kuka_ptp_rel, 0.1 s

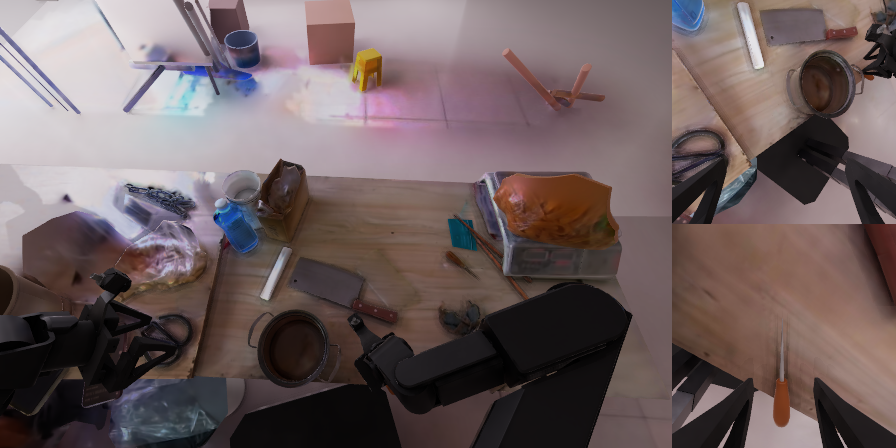R joints -94 53 112 -147 -109 -70 53, 351 -222 43, 1 0 -100, 37 -93 1, 46. L joints 99 -56 -76 116 120 19 -75, 477 149 261, 7 -53 -84, -70 -63 34, 92. Torso joints 140. Base. Camera 353 -121 745, 46 -12 -88, -24 -97 1

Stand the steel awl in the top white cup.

R: GRIP(44.6)
L: PTP_REL {A1 0.00, A2 0.00, A3 0.00, A4 0.07, A5 0.01, A6 0.02, A7 0.00}
L: GRIP(91.5)
